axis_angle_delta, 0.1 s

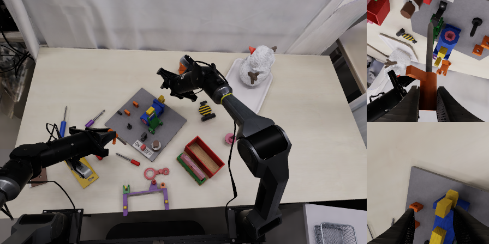R 448 -31 150, 33 42 -85, -34 -78 -52, 37. L 252 150 190, 52 -68 -52, 56 73 -39, 16. Camera -3 0 859, 41 -11 -91, -2 -99 11

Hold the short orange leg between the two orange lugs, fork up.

right position: 4.2 -2.8 -0.5; rotation: -0.60 -0.72 0.35 13.9; gripper: 3.8
left position: 0.0 0.0 0.0; gripper: 0.0
